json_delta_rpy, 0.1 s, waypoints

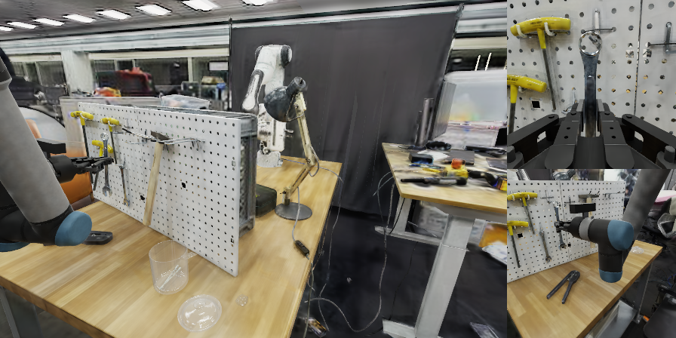R 588 311 250, 99 11 -6, 10 -99 -5, 13. Camera 157 -445 468, 84 45 -30, 48 -88 2

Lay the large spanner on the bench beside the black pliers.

{"arm": {"position": {"x": -11.3, "y": -4.7, "z": -13.7}, "rotation": {"roll": 3.4, "pitch": 6.6, "yaw": -4.0}, "grip": 0.00}}
